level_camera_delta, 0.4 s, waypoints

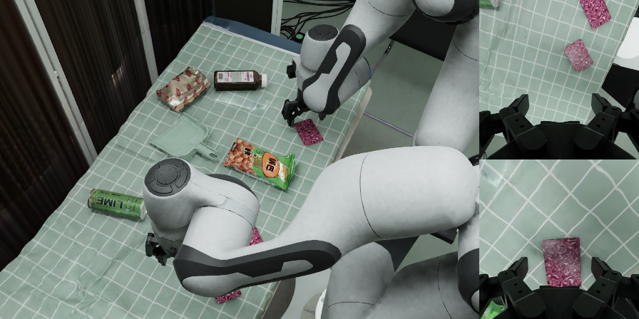R 190 1144 908, -1 100 -1, 96 1 28, 85. L -106 960 398, 0 100 0, 99 0 -13, 85. Camera 1183, 0 83 56, 100 0 0

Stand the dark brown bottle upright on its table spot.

R458426536489560506500 L500500500500500500501
